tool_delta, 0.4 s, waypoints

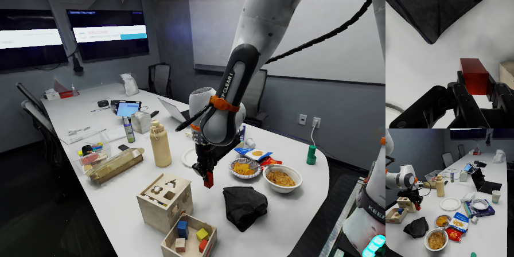R 13 487 580, 1 100 1, -68 1 -73, 29. Camera 615, -4 43 90, 100 10 0

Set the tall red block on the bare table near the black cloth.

R460473548500500502471
